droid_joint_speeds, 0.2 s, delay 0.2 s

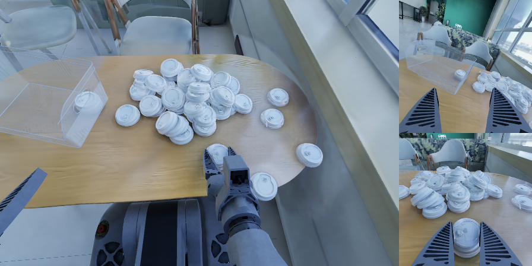R joints -105 -8 -9 -147 11 -54 -17, 460 -168 43, 83 3 -56, 4 -100 0, 61. L joints 141 -16 -8 -168 -17 32 -11, 358 250 186, 93 -2 -35, 10 -94 32, 119. Camera 254 -87 545, 48 -5 -88, -6 -100 3

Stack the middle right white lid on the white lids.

[0.00, 0.01, 0.00, 0.00, 0.00, 0.00, 0.01, 0.52, 0.00, 0.00, 0.00, 0.00, 0.00, 0.00, 0.00, 0.01]
